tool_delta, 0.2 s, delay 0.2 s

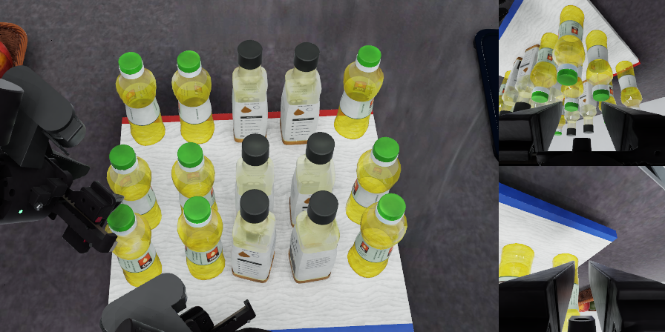R -94 650 164, -37 81 45, -82 -6 -57, 14. L -151 518 281, 40 79 46, -75 0 66, 49. Camera 760, 0 86 51, 100 0 0

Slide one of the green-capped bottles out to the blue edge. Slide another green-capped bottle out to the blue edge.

R488460446490500483506 L500500500500500500501
